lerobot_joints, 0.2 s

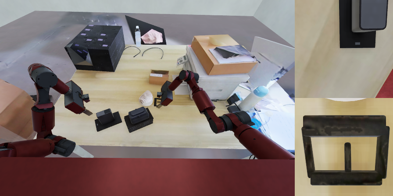R joints 153 -96 -104 -31 34 85 -73, 633 -78 21, 4 42 -91, 100 -9 0, 92. L joints -116 -88 108 -124 -29 134 26, 478 343 169, 11 -23 -97, -90 -43 0, 92. Torso joints 566. Base. Head 0 52. Camera 94 0 731, 63 1 -78, 1 -100 0
{"right_j1.pos": 152.5, "right_j2.pos": -95.6, "right_j3.pos": -104.4, "right_j4.pos": -30.8, "right_j5.pos": 34.1, "right_j6.pos": 85.5, "right_j7.pos": -73.2, "right_grip.pos": 100, "left_j1.pos": -115.6, "left_j2.pos": -88.0, "left_j3.pos": 107.6, "left_j4.pos": -123.9, "left_j5.pos": -29.1, "left_j6.pos": 134.1, "left_j7.pos": 25.6, "left_grip.pos": 100, "t1.pos": 566.4, "forward.pos": 0.0, "left.pos": 0.0, "turn_left.pos": 0.0, "pan.pos": 0.0, "tilt.pos": 51.5}

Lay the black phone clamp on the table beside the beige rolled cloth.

{"right_j1.pos": 152.5, "right_j2.pos": -95.5, "right_j3.pos": -104.4, "right_j4.pos": -33.3, "right_j5.pos": 34.0, "right_j6.pos": 87.7, "right_j7.pos": -72.6, "right_grip.pos": 100, "left_j1.pos": -115.6, "left_j2.pos": -88.0, "left_j3.pos": 107.6, "left_j4.pos": -123.9, "left_j5.pos": -29.1, "left_j6.pos": 134.1, "left_j7.pos": 25.6, "left_grip.pos": 100, "t1.pos": 566.4, "forward.pos": 0.0, "left.pos": 0.0, "turn_left.pos": 0.0, "pan.pos": 0.0, "tilt.pos": 51.5}
